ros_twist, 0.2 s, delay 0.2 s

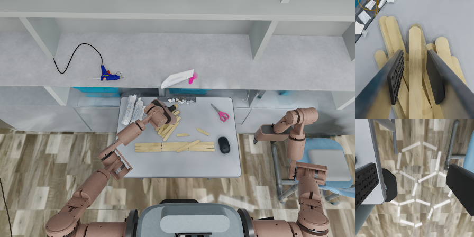R 432 -424 133, 3 0 -100, -1 -100 0, 82. L 636 53 36, 33 -32 -89, -80 -60 -9, 26. Camera 27 51 1311, 42 -2 -91, -1 -100 2

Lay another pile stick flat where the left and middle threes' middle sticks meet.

right_twist: {linear: {x: 0.000, y: 0.000, z: 0.000}, angular: {x: 0.00, y: 0.00, z: 0.00}}
right_gripper: {position: 0.082}
left_twist: {linear: {x: 0.008, y: 0.005, z: -0.011}, angular: {x: 0.00, y: 0.00, z: 0.00}}
left_gripper: {position: 0.026}
